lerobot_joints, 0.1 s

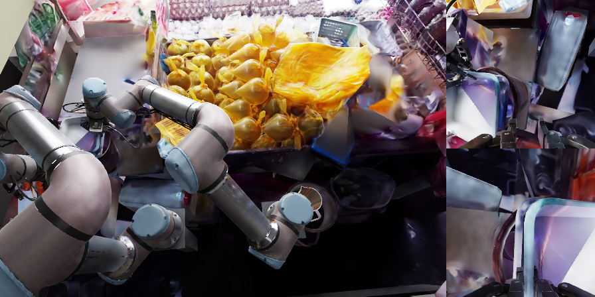R joints 139 -44 60 -123 -74 47, 414 526 137, -1 39 -92, -7 92 39, 11. L joints 137 -91 99 65 104 -232, 195 563 265, 38 5 -92, -92 -13 -38, 29. Camera -158 11 1025, 45 -3 -89, -8 -100 -1
{"right_j1.pos": 138.5, "right_j2.pos": -43.6, "right_j3.pos": 59.5, "right_j4.pos": -123.0, "right_j5.pos": -74.2, "right_j6.pos": 47.2, "right_grip.pos": 13, "left_j1.pos": 137.2, "left_j2.pos": -91.1, "left_j3.pos": 99.2, "left_j4.pos": 64.7, "left_j5.pos": 104.0, "left_j6.pos": -232.3, "left_grip.pos": 33}

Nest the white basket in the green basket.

{"right_j1.pos": 138.5, "right_j2.pos": -43.5, "right_j3.pos": 59.7, "right_j4.pos": -123.2, "right_j5.pos": -74.2, "right_j6.pos": 47.1, "right_grip.pos": 0, "left_j1.pos": 137.2, "left_j2.pos": -91.1, "left_j3.pos": 99.2, "left_j4.pos": 64.7, "left_j5.pos": 104.0, "left_j6.pos": -232.3, "left_grip.pos": 33}
